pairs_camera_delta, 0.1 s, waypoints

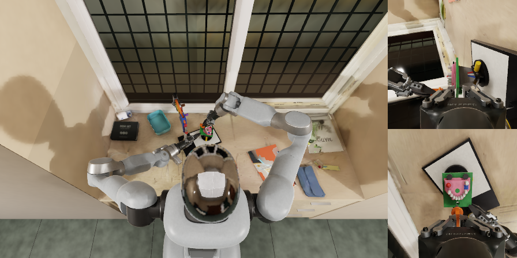R 60 -26 1357, -46 41 78, -12 85 -52, 8. L 35 35 1386, 76 -45 46, -23 47 85, 17. Camera 1309, -2 -50 -86

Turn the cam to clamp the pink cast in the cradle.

R: position x=+0 y=+0 z=+0 rotation rx=+0.3 ry=-0.6 rz=+0.1 grip=-8 | L: position x=+9 y=-4 z=+3 rotation rx=+0.3 ry=+0.1 rz=-0.2 grip=+1
